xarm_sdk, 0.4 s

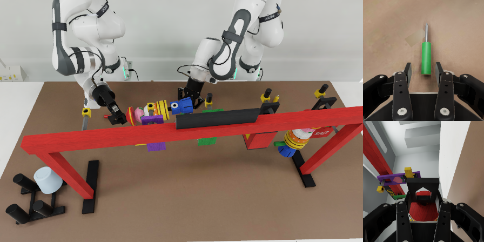R 558 -233 224, 80 60 4, -4 12 -99, 46. L 374 12 30, 42 -32 -85, -62 -79 -1, 40. Camera 1047 -42 876, -58 3 -81, 3 100 2
right.set_servo_cartesian([557.5, -232.8, 223.7, -87.6, 6.9, -53.0])
right.set_gripper_position(449)
left.set_servo_cartesian([373.7, 11.6, 29.9, -179.4, -32.1, -38.5])
left.set_gripper_position(392)

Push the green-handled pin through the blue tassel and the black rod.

right.set_servo_cartesian([557.4, -232.8, 224.0, -87.6, 6.9, -53.0])
right.set_gripper_position(65)
left.set_servo_cartesian([381.3, -0.3, 14.4, -179.6, -32.1, -38.2])
left.set_gripper_position(390)
